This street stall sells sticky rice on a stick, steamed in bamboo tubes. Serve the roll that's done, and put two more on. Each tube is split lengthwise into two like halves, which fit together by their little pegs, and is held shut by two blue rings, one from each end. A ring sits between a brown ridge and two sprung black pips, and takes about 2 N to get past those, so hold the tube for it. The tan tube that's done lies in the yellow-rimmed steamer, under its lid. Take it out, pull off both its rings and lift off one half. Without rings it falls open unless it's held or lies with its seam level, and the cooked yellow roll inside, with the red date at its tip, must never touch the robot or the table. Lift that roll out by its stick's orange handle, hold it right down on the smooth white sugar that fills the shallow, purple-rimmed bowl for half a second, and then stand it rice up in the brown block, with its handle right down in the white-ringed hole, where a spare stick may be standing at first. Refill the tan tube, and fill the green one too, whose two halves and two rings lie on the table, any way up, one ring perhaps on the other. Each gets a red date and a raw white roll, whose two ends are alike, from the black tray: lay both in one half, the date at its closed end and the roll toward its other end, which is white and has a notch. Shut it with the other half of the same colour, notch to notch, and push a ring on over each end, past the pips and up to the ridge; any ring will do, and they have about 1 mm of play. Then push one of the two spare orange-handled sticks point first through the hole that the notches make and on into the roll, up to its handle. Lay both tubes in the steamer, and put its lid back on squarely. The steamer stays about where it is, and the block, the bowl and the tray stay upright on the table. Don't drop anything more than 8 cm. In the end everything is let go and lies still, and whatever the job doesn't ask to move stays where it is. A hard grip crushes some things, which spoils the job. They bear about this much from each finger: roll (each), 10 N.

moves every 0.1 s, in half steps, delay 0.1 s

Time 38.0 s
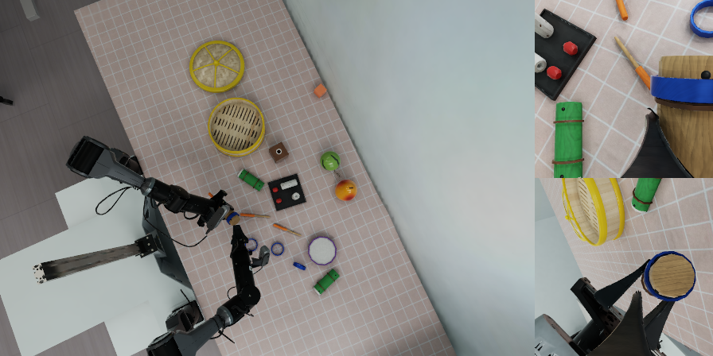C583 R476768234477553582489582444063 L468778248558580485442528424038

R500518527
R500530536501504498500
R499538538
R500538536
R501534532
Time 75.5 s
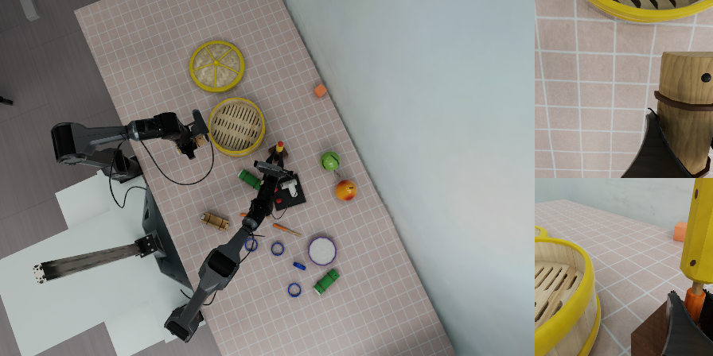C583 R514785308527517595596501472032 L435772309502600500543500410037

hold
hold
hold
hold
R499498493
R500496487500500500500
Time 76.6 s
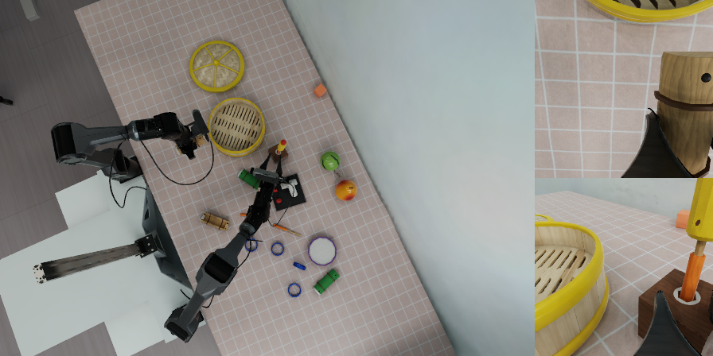C583 R510786299527522594596502472034 L435772309502600500543500410037

R501460406477526518500
R511468395463538528500
R516482385453548539500
R518494381448558548500
R517502380448562554500
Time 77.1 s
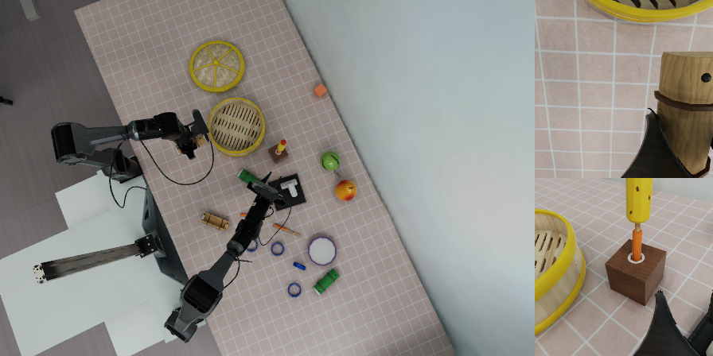C583 R512779278542550576585508447034 L435772309502600500543500410037

R511514391450562562500
R510518402453562566500
R504518426457558570500
R499520441461554572500
R500530462465546568500
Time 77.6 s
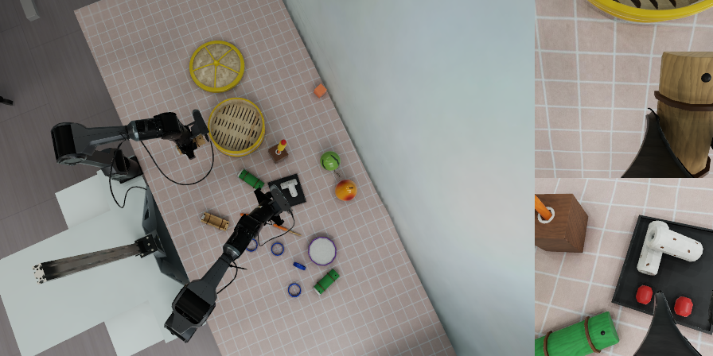C583 R513781261535586536551514415034 L435772309502600500543500410037

R499536475470538563500
R497530487479526545500
R497520492487516529500
R498510495494508517500
R500502496497504510500
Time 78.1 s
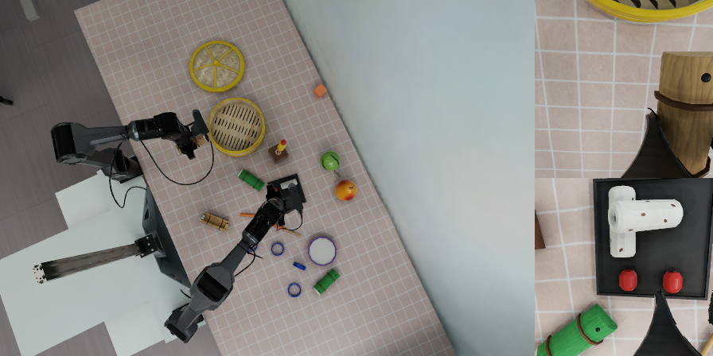C583 R513787259514597518531513406034 L435772309502600500543500410037

R499500493499504506500
R502498492
R502500492
R502500492
R501498494
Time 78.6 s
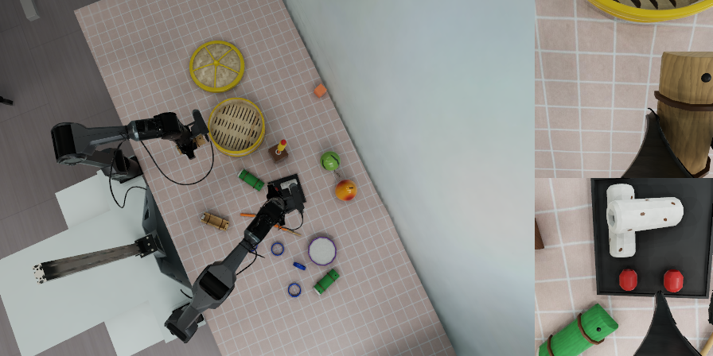C583 R513787259513598518530513406034 L435772309502600500543500410037

hold
hold
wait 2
R500510504
R503522508499500497500
R505544512
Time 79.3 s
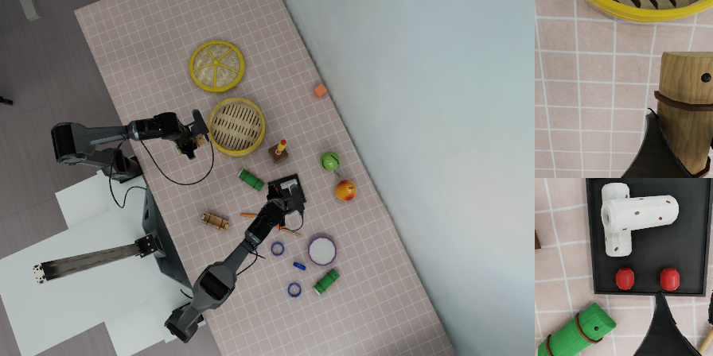C583 R513788258511598517529513405034 L435772309502600500543500410037

R508562515
R508566515
R507562513
R503544511
R503528508
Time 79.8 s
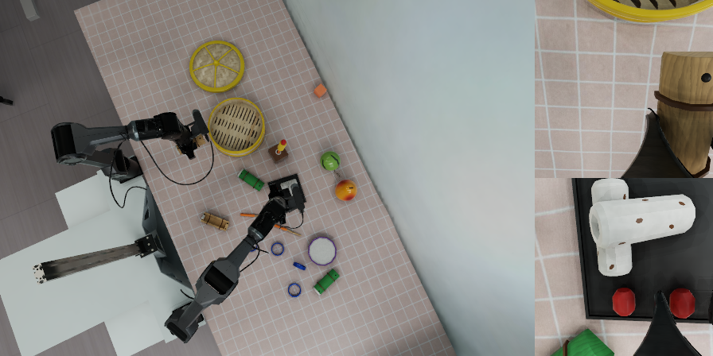C583 R515798260512598517528513405034 L435772309502600500543500410037

R502516505
R500510504
R498508504
R499508502
R499508502501500498495
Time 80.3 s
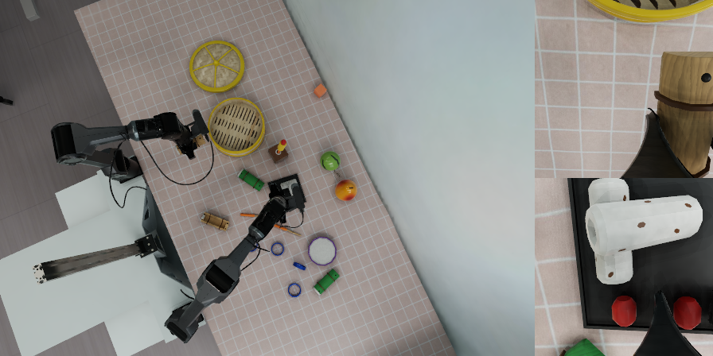C583 R515800261512598517528513405034 L435772309502600500543500410037

R499506502501500498495
R499502502501500498492
R499500502499498497492
R497500501498498499492
R497500501500500500492
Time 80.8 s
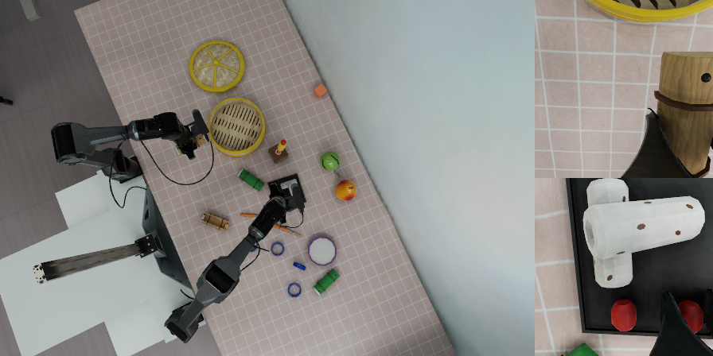C583 R515800261513598517528513405021 L435772309502600500543500410037

R500500500500500500492
R501500498500500500493
R501500498500500500493
R501500498500500500495
R501500498500500500495
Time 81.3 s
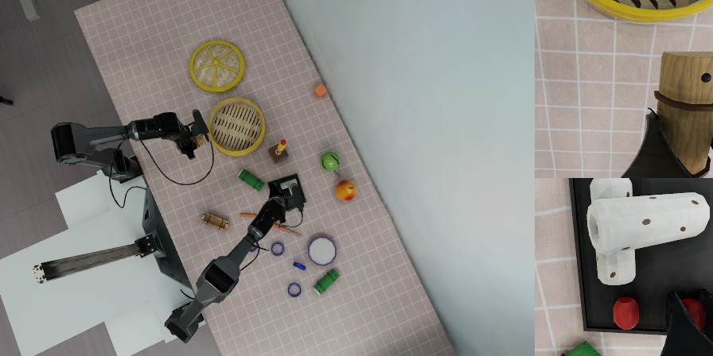C583 R515801261513598517528513405017 L435772309502600500543500410037

R501490498500500500506
R501482498
R499460497
R499440497500496500500
R490428497498486499500
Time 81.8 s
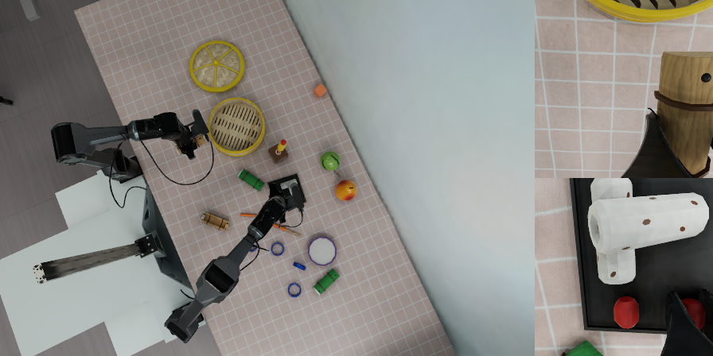C583 R515799261513598517528513405017 L435772309502600500543500410037

R481426497498478499500
R464446495495456497500
R452466493493440496500
R436480489490422497500
R426490487489414499500
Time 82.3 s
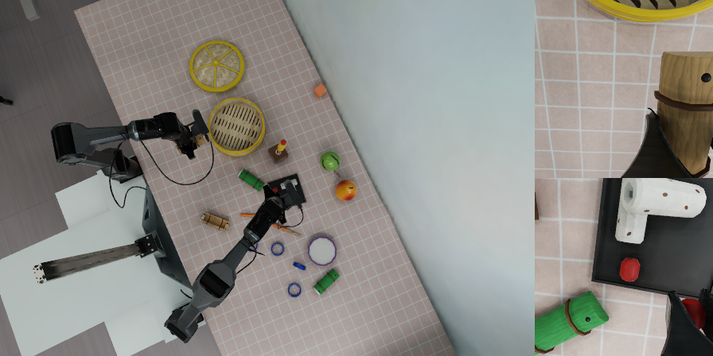C583 R509790259510598515556508417017 L435772309502600500543500410037

R422490485490406497500
R422488485492404498500
R422486485495402497500
R424486486497402496500
R423488483501402498500
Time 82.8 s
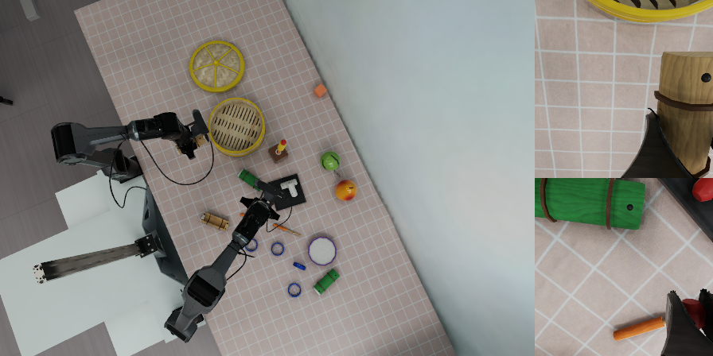C583 R494790254500599511595503469017 L435772309502600500543500410037

R423488483503404499500
R425490484503404499500
R426490482505402498500
R425490480507402499500
R425490480509402500500
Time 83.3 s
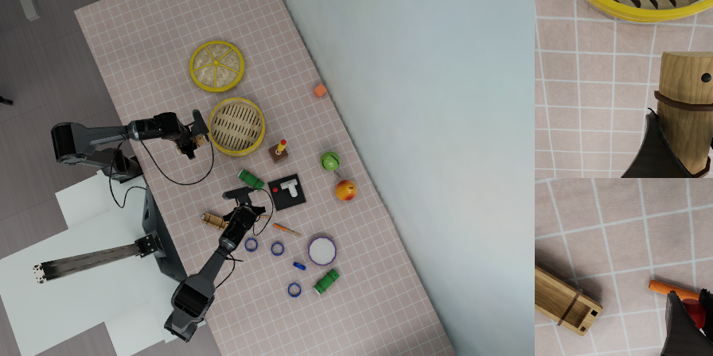C583 R480789248493599508593504537017 L435772309502600500543500410037

R425490480509404500500
R426490478511404501500
R432490479510412503500
R439490480510418503500
R453492487508440502500
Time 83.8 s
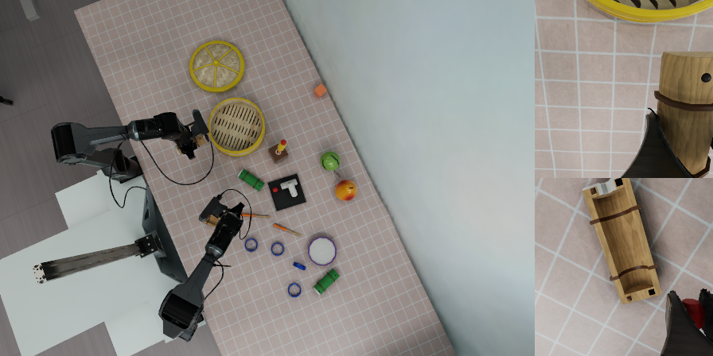C583 R467789243487599506556502582017 L435772309502600500543500410037

R465492493508458502500
R478492500505478503500
R487492503505490503500
R491492504504496502500
R491492504
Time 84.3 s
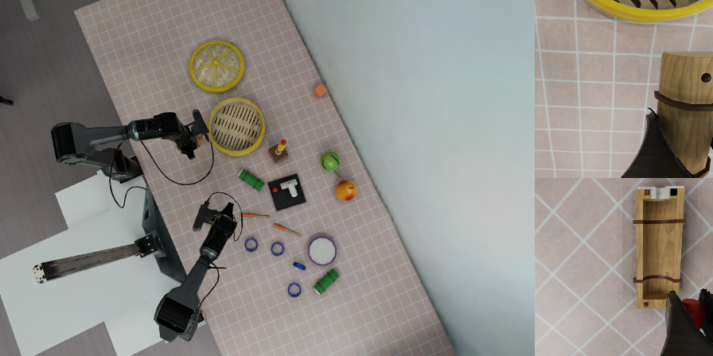C583 R463788241485599505536500593017 L435772309502600500543500410037

R493492505
R493492505
R494494504
R496494503
R499496502
hold
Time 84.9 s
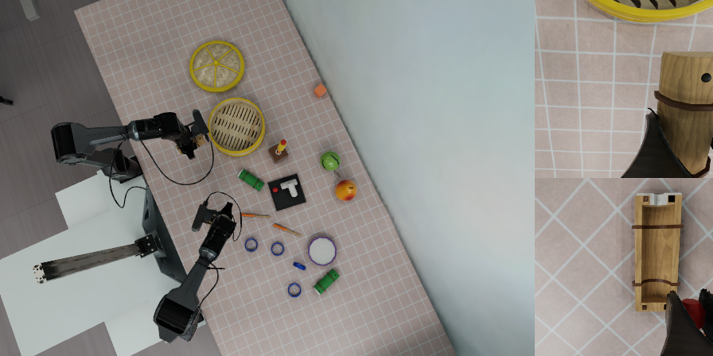C583 R462788242485599506535499594017 L435772309502600500543500410037

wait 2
R497506496
R495514493
R490530484
R487542477
R489546481
R493542487
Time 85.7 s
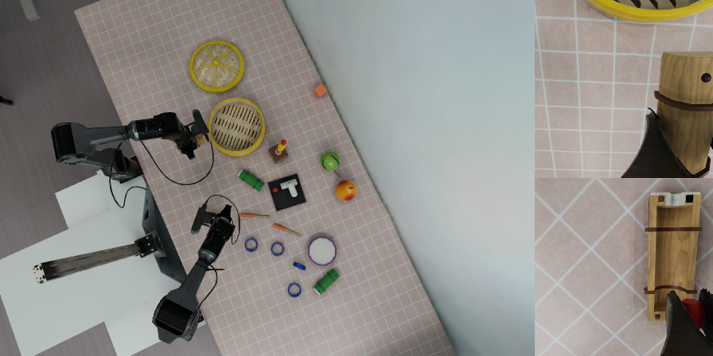C583 R460793239484599506535500594017 L435772309502600500543500410037

R498530495
R499522497
R497518496
R496516494
R497516492495500502500
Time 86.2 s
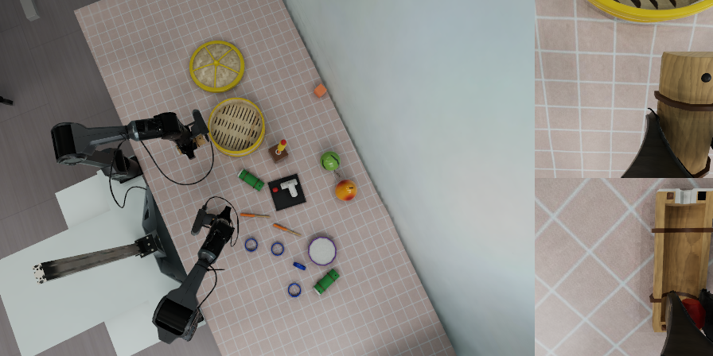C583 R460795239485599509535497594017 L435772309502600500543500410037

R497516492495500502500
R496514494495500502514
R496512494495500502508
R500508496
R499504497
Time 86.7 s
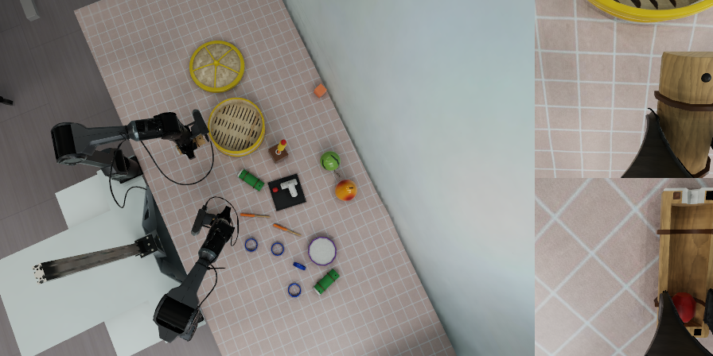C583 R459797239484599507535499594025 L435772309502600500543500410037

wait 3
R505492498
R509482496498502499500
R513460496501504498500
R516438495
R529432504508514493500
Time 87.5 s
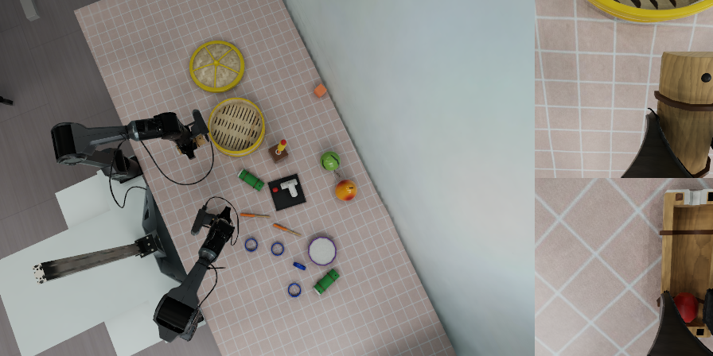C583 R460794238484598506536500593025 L435772309502600500543500410037

R540436509513524489500
R556460518521542486500
R569480527527556482500
R585492535537570481500
R594496537541576481500
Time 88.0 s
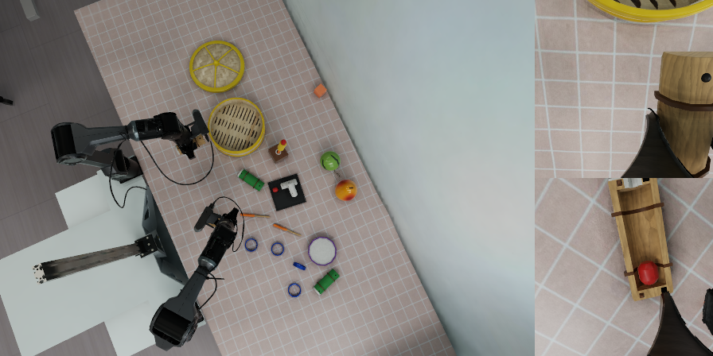C583 R469788242496598521560486578025 L435772309502600500543500410037

R600494538547580484506
R604492538550582485506
R607490537556580488507
R606488534558578492500
R605490532563574496505
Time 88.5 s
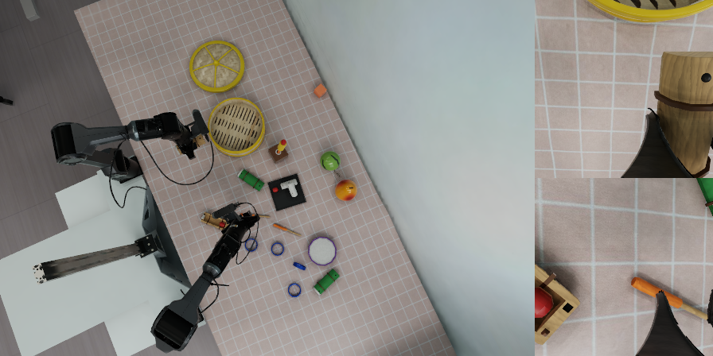C583 R488790248524586546589462525034 L435772309502600500543500410037

R604492529565572500500
R603492526570568504505
R603488523575566507500
R597486521579560512500
R592484518580552510500
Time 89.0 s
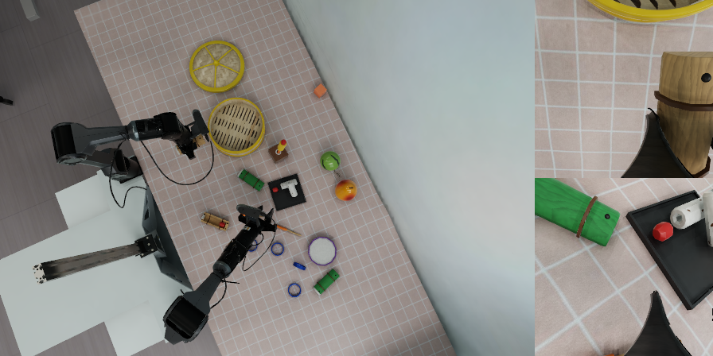C583 R507792253548562562588468464040 L435772309502600500543500410037

R583484513578544511500
R573484511573536511500
R553484507555524506500
R538482506539516502500
R524480506523506498500
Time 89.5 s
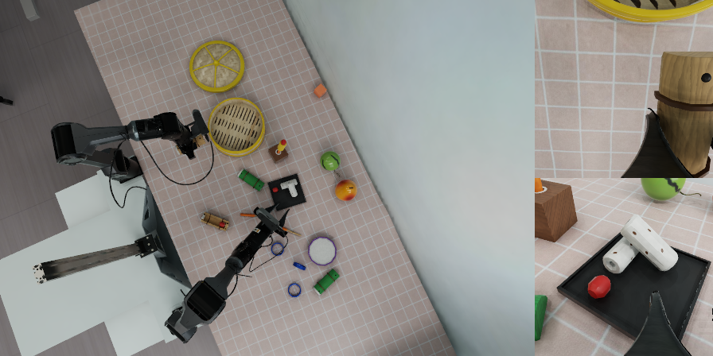C583 R519793255561540569576496435040 L435772309502600500543500410037

R518478505513502496500
R513478505509502496500
R512478506507500495500
R511480505505500494500
R511480505505500496500
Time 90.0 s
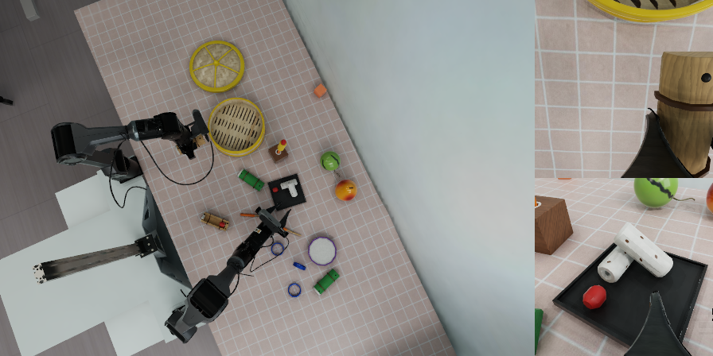C583 R520793255562536570575500433040 L435772309502600500543500410037

R510484503
R506490501
R502492501
R502494501
R500494500
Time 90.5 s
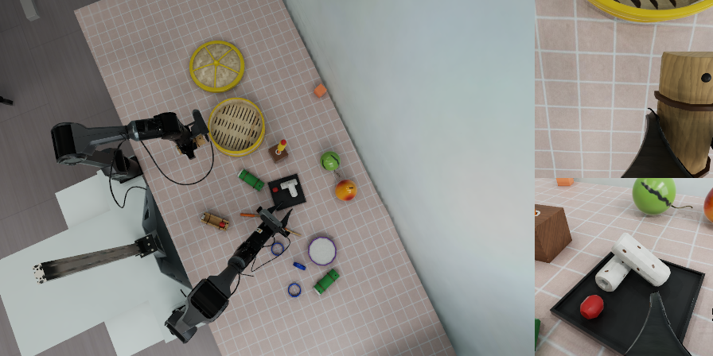C583 R522791255562535570575500433040 L435772309502600500543500410037

R500496500
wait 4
R501498503496498498500
R500498504492498498500
R501500512482492495500
R497504519471488494500
R497506523461482493500
R496506525454480494500
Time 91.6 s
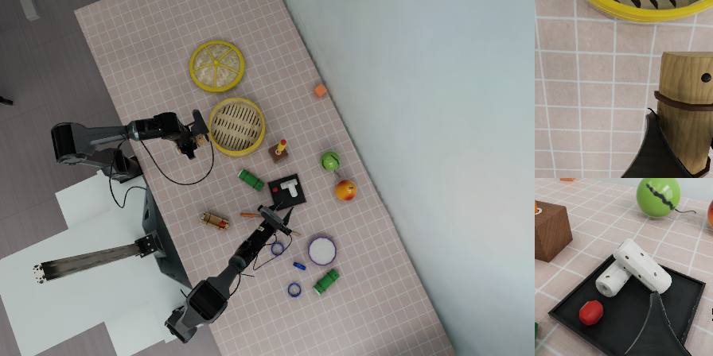C583 R523790257561539569577493436040 L435772309502600500543500410037

R497504523447476493500
R494504524446474492500
R492506520444472491500
R488508519446470492500
R488504514446470492500
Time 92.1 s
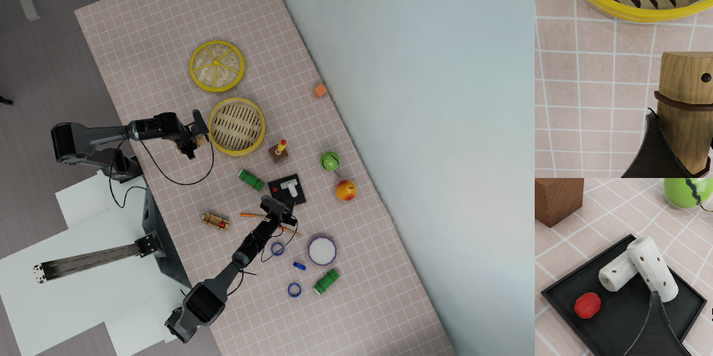C583 R524788262552559562585467459040 L435772309502600500543500410037

R489502512446470495500
R489502508445470494500
R487504504444468496500
R484510501449470499500
R483514498451472499500
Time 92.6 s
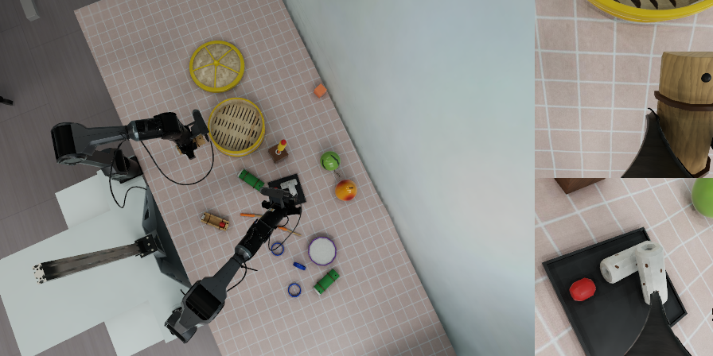C583 R525783265545574550588453490040 L435772309502600500543500410037

R484516496463478501500
R484518496472484501500
R484520496483490502500
R485522499489494503500
R487522500491496504500
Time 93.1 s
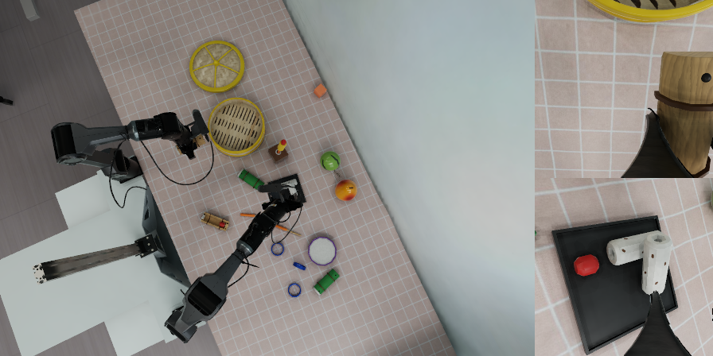C583 R524783264542580543587451505040 L435772309502600500543500410037

R488522501491498504500
R488522501493498505500
R489518499494498504500
R494510499
R497504501
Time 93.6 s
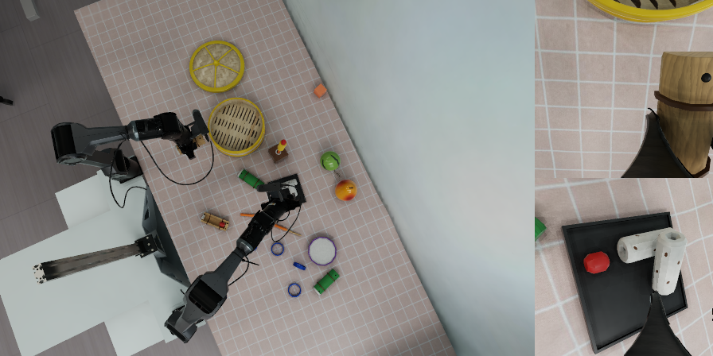C583 R523785264540582541588453507040 L435772309502600500543500410037

hold
hold
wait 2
R506506505503500499500
R510516512
R519534521
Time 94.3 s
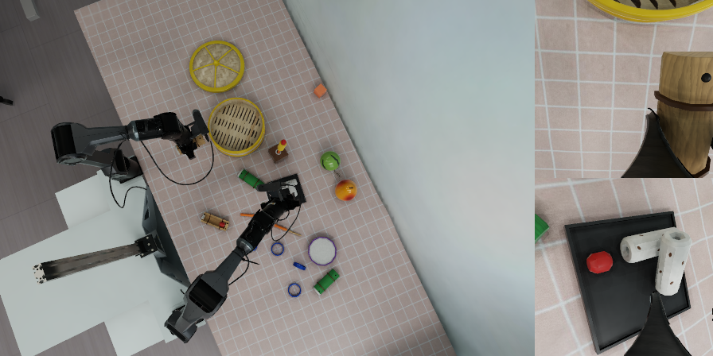C583 R523787265540583540588454508040 L435772309502600500543500410037

R526544529504500497500
R529544526
R532538521503500495500
R526522515
R519508512
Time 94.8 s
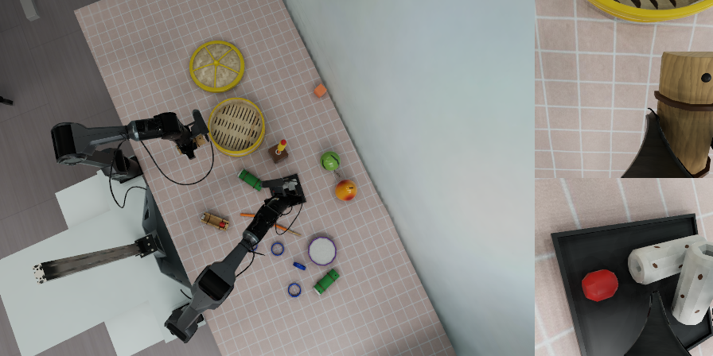C583 R527797269540583539588453509040 L435772309502600500543500410037

R512498506
R511494505
R510494503
R510494503
R508494502504500497495
R508494502504502497495
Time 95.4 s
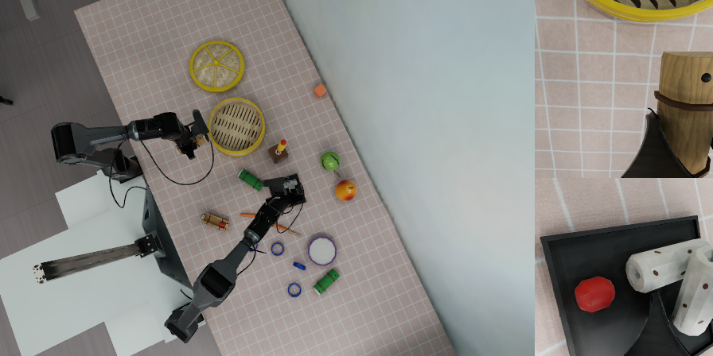C583 R527797270540582540588453509038 L435772309502600500543500410037

R508496502503502499492
R505498498503502499492
R505498498502502501492
R503500499500502500493
R499502497499500502495
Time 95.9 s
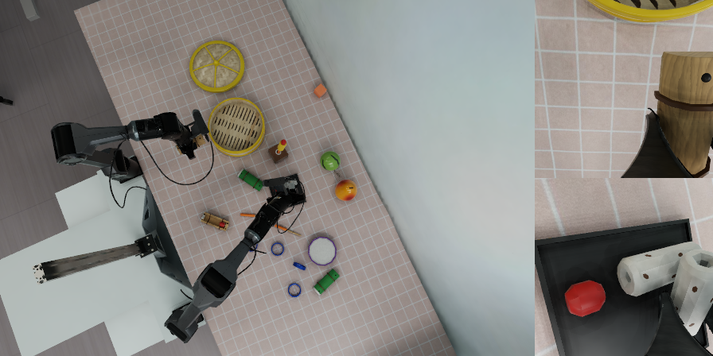C583 R528796270541581541587451509024 L435772309502600500543500410037

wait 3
R496494498
R496488498501502503500
R496472498
R496458498
R496450498
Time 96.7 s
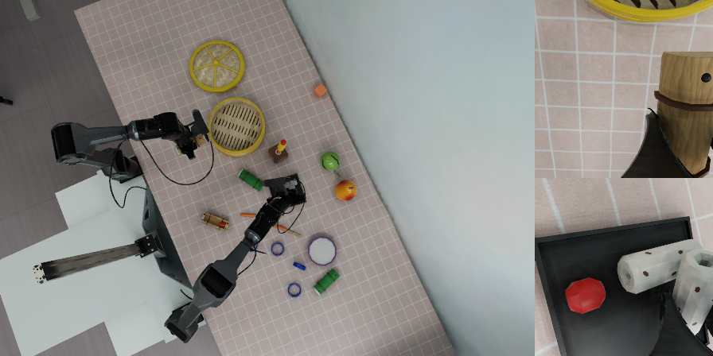C583 R528796270540582540588453508024 L435772309502600500543500410037

R497446501
R499458502
R499472502
R499480502
R497482501
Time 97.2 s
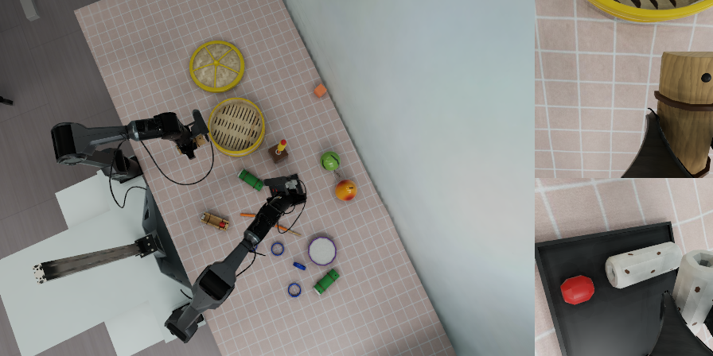C583 R528791270541582540588453508024 L435772309502600500543500410037

R499482502
R499482502
R499484502
R500488500
R500494500
hold
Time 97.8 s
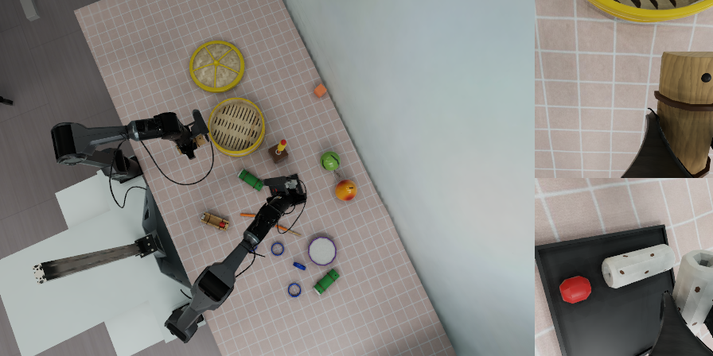C583 R528788270541582541588452508024 L435772309502600500543500410037

hold
hold
R487498498496496500500
R476496499494492499500
R443488493485484499500
R417484487479476501500
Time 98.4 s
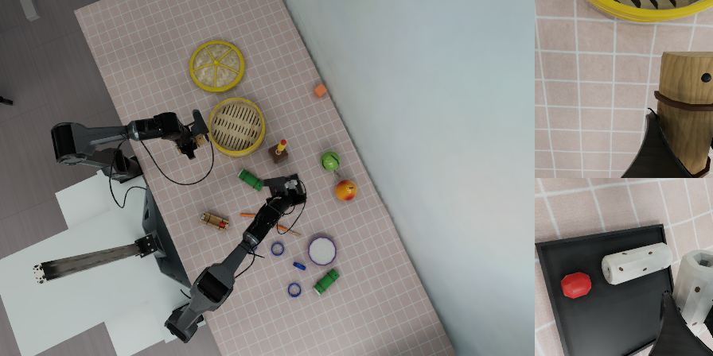C583 R527787269540582540587452509024 L435772309502600500543500410037

R379484478470466502500
R360484471463458501500
R347492460457452500500
R343498451454448501500
R341506441453444500500
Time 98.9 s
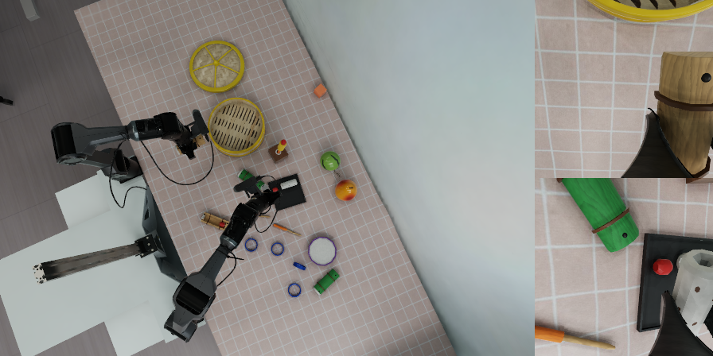C583 R498781264528591530580461544024 L435772309502600500543500410037

R344512436451442499500
R347522430448438500500
R351528426446438499500
R368536425446440499500
R385538427447444498500
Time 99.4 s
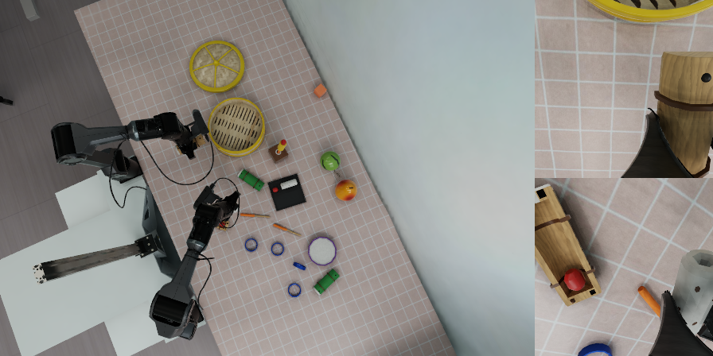C583 R466782252518598509553482583024 L435772309502600500543500410037

R420534441458458499500
R450530454468472497500
R477520470481484497500
R494516481487492498500
R500514487490496497500
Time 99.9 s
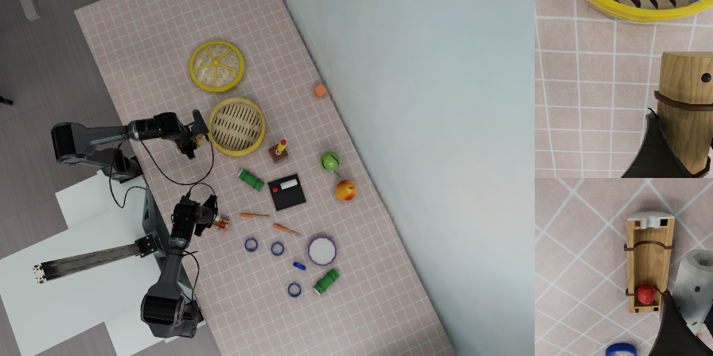C583 R455786246517598496537497593024 L435772309502600500543500410037

R500514487490496497500
R499514488493498496500
R501514489493498496500
R501512489492498498500
R499510493
